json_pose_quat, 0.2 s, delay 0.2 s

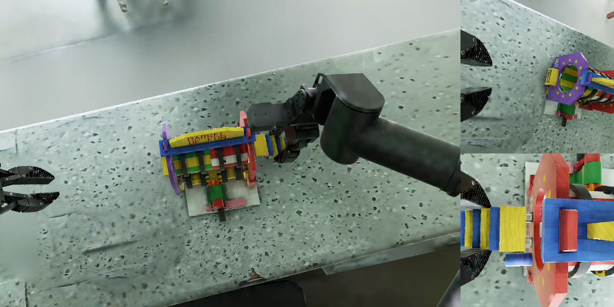R 458 -180 63, 0 25 -97, 100 2 1, 50. L 401 300 212, 14 -56 -82, -97 -24 0, 27. Camera 148 -13 1018, 31 -5 -95, -17 -99 0
{"right": {"position": [0.458, -0.180, 0.063], "rotation": [0.088, -0.694, -0.709, -0.091], "gripper": 0.050}, "left": {"position": [0.401, 0.300, 0.212], "rotation": [0.184, 0.752, -0.587, 0.238], "gripper": 0.027}}

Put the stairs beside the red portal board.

{"right": {"position": [0.459, -0.170, 0.055], "rotation": [0.095, -0.691, -0.711, -0.091], "gripper": 0.007}, "left": {"rotation": [0.184, 0.751, -0.588, 0.238], "gripper": 0.028}}
